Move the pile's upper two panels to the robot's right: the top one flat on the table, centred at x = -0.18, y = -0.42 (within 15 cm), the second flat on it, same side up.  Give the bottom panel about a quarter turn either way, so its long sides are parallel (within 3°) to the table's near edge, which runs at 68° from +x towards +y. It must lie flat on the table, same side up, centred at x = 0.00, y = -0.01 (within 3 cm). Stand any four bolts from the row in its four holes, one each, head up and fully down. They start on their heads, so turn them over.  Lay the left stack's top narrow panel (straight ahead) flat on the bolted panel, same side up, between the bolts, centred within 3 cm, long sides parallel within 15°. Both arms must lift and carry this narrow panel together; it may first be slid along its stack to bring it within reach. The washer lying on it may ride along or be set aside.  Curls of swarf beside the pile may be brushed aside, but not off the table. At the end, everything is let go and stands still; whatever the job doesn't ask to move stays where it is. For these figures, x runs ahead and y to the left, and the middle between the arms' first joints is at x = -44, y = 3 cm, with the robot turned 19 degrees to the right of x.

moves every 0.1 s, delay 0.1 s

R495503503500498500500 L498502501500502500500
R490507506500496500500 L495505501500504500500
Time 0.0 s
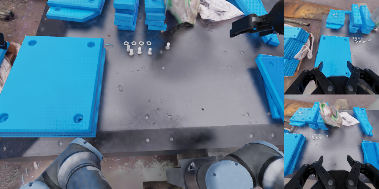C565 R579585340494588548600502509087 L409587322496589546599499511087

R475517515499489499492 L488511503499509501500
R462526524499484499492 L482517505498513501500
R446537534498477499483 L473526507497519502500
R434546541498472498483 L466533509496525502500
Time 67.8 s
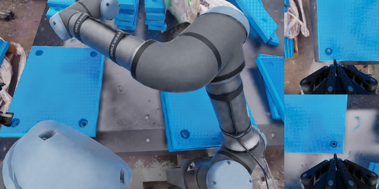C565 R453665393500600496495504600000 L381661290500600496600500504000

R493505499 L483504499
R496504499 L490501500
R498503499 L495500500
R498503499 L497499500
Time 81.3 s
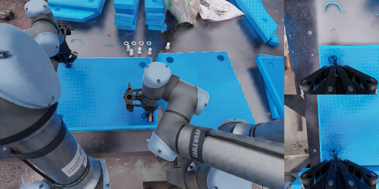C565 R517675308500600495495505600000 L418677371500600496600501505000

R498452503 L497451504
R498465503 L498465503
R499479502 L499478502
R499488502 L500488501
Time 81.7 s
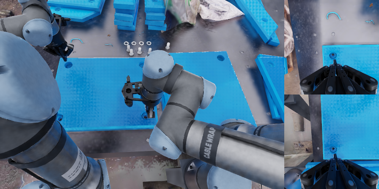C565 R516664308500600495495505600000 L417666372500600496600501505000

R499493502 L500492501
R499496502 L500495501
R499497502 L500496501
R500498501 L500498500
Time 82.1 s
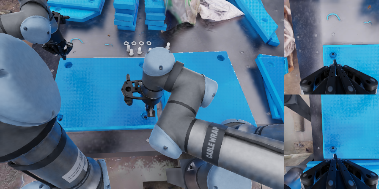C565 R516662309500600495495505600000 L417664372500600496600501505000

hold
hold
hold
hold
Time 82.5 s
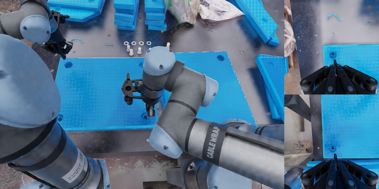C565 R516661309500600496495504600000 L417663373499600496600501505000

hold
R500501506 L502499501499500497500
R501501513500501500500 L504497502498501494500
R502501531500504499514 L509491504497502486514
R503500547500506499500 L514485508496504478500
R505500569501508499508 L521477511494505468510
R506500586501510499508 L526471513493507460510
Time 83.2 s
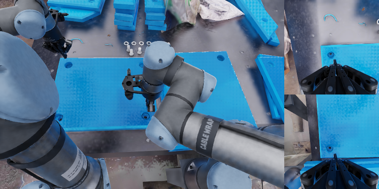C565 R517661315500600496498504600004 L419661373510599494600491503004

R508500598501511500500 L530465515492507455506
R509500605500512500500 L532462516492508451500
R510500609500513500505 L532459517492508449509
R510500611500513500508 L532458518492508448510
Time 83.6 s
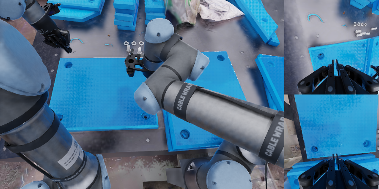C565 R518661337500600496507504600008 L427654376543589486590456498011

R510500612500513499512 L532457519491508448513
R511501612500513499512 L532457519491508448511
R511503611500513499511 L531457519491508449513
R511505610500513499507 L530458519491507449510
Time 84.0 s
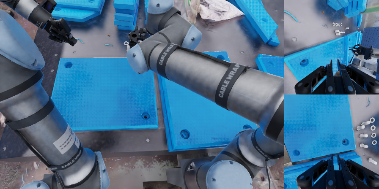C565 R520660364500600496518503598017 L435644380575561475563422497022

R510512601500511499506 L528461518492507452511
R509519593500509500505 L526464516492506456509
R508525576500506500500 L522469514493505462508
R506529563500504500500 L519474512494504468506
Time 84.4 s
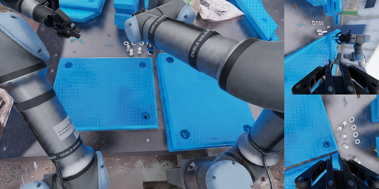C565 R522662389500600497527503596023 L442635384591525467526404500032

R505527546 L514480509495503476505
R503523533 L510485507497502482500
R502516521 L506491505498502488500
R501510512 L504495503499501493500
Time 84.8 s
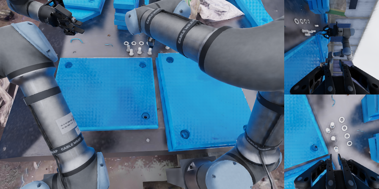C565 R523668400500600497529503596025 L446629387593504464506400503037

R500506507 L502498502499501496500
R500504503
R500502502
hold
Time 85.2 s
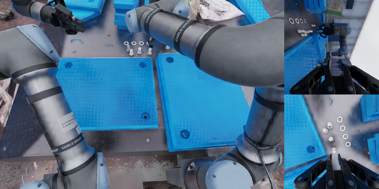C565 R523670403500600497530503595025 L446628387593498463500400504038

hold
hold
hold
R499505498
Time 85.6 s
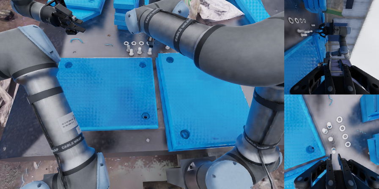C565 R523671404500600497530503595025 L446628387593498462499400504038

R497511498
R496518498
R495524497
R496526497
R497526497
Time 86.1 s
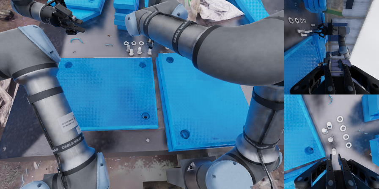C565 R523674404500600497529503596025 L446628387593498462499400504038

R498524498
R499521498
R499516498499500500495
R500510498499500500495
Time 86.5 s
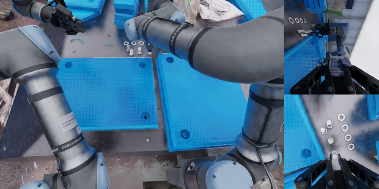C565 R522679403500600497529503596025 L446628387593498462499400504038

R500506499499500500475
R500502499499500500475
R500500499500500500478
R500498499500500500480
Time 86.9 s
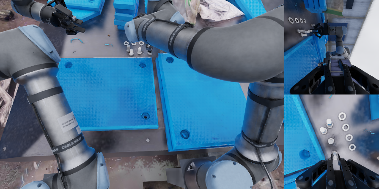C565 R522681403500600496529504595017 L446628387593498462500400504038

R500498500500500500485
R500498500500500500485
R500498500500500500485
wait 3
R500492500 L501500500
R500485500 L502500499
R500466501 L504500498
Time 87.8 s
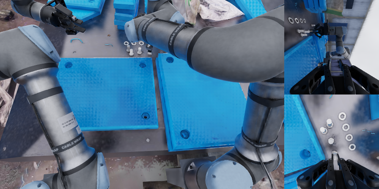C565 R522681403500600496529504595015 L446628387593498462500400504038

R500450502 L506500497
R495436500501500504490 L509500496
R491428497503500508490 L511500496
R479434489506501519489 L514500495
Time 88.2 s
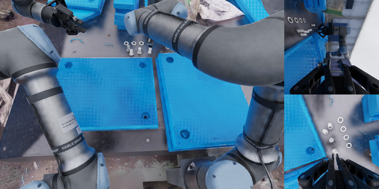C565 R522670403500600496529504596008 L448628387593498463499400504038

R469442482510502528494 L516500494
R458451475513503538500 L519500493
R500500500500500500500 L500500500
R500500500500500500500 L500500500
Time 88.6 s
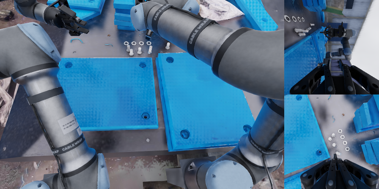C565 R515656400480598503530503595000 L451628386593498463499400504038

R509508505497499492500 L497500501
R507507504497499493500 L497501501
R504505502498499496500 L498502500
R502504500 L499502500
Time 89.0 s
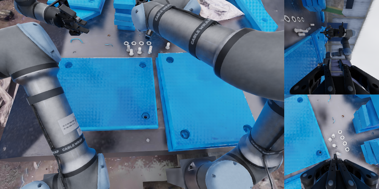C565 R516656401482598503530503595000 L451627386593498463500400504038

R501503500 L499502500
R500503500
R499503500
R499502500
